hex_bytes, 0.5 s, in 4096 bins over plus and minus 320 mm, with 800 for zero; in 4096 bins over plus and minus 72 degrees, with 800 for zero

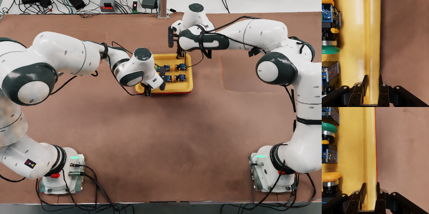R 101 988 710, -17 99 -1, -1 1 100, 24. L -75 993 468, 1 100 -2, 2 -2 -100, 24. Camera 1032, -1 94 35, 100 1 0

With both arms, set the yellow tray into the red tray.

8087F47D08008008007E780180A7CC8008008007E8
